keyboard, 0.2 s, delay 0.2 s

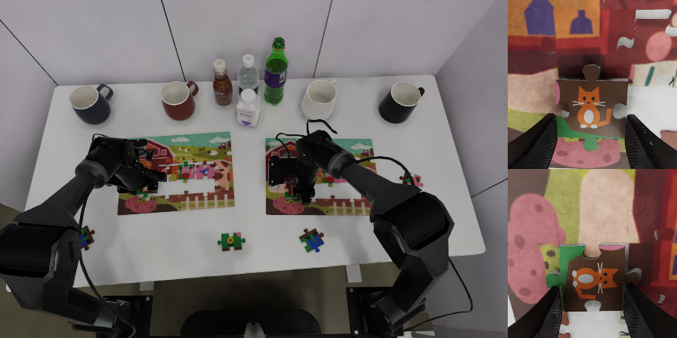R 127 830 292, -1 100 -8, 2 8 100, 43. L -284 823 288, 0 100 -2, 100 0 9, 49. Camera 848, 1 92 39, 100 -1 0

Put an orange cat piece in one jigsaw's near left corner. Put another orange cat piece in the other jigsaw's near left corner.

R> x11 L> d1 f9 s2 x11
